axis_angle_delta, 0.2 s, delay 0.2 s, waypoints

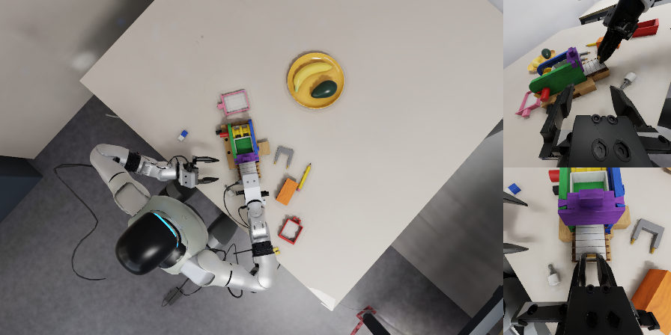R 271 -50 43, 41 59 -70, 81 -58 -1, 16. L 210 49 64, 72 -65 -26, -69 -60 -40, 61. Camera 266 -65 1327, 3 3 -100, 71 -70 0

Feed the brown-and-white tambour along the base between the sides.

right position: 1.0 1.0 0.2; rotation: -0.20 -0.68 -0.71 0.9; gripper: 0.0
left position: 0.0 0.0 0.1; rotation: -0.81 0.43 0.40 0.1; gripper: 6.0
